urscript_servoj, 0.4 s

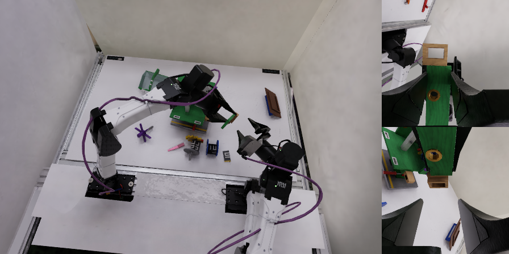R joints -14 16 31 -19 -57 -50, 201 -223 279, 72 69 -4, 49 -47 74, 60. L joints -53 109 110 -41 27 -97, 230 -164 297, 6 -81 -58, 50 -48 72, 38. Camera -161 -50 922, 47 3 -88, 10 -99 2
servoj([-0.2513, 0.2805, 0.5428, -0.3254, -0.9994, -0.8802]) # right
rq_move(80) # right
servoj([-0.9201, 1.9038, 1.9142, -0.7152, 0.4727, -1.6904]) # left
rq_move(143) # left

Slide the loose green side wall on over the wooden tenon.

servoj([-0.2466, 0.2778, 0.5390, -0.3439, -1.0023, -0.8774]) # right
rq_move(81) # right
servoj([-0.9229, 1.9191, 1.9131, -0.6914, 0.4910, -1.7043]) # left
rq_move(255) # left
